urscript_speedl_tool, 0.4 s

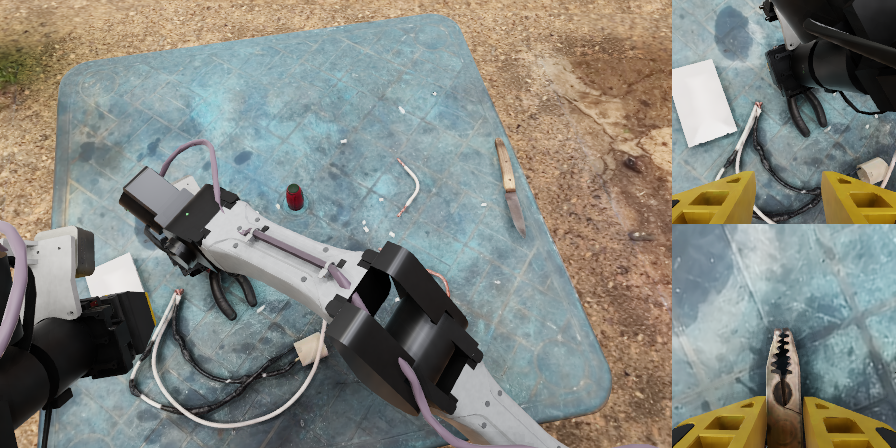R -199 679 300, -22 91 34, 84 0 54, 17. L -223 478 139, 10 79 61, 97 -21 11, 32. Camera 698, 0 90 44, 100 0 0

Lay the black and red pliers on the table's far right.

speedl(in_tool([0.039, 0.000, -0.075, 0.04, 0.09, 0.02]), a=5) # right
rq_move(255) # right
speedl(in_tool([0.000, 0.000, 0.000, 0.00, 0.00, 0.00]), a=5) # left
rq_move(166) # left
